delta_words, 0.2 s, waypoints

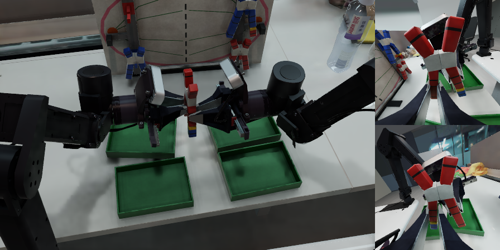R 12 556 453, -98 -3 -21, -21 25 95, 16. L -6 569 490, 97 10 20, 18 19 -96, 16. Camera 715, 0 79 61, 100 0 0

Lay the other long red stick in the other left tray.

R right 3 near 9 tipaway 0 close 16 L right 0 tipaway 0 close 16
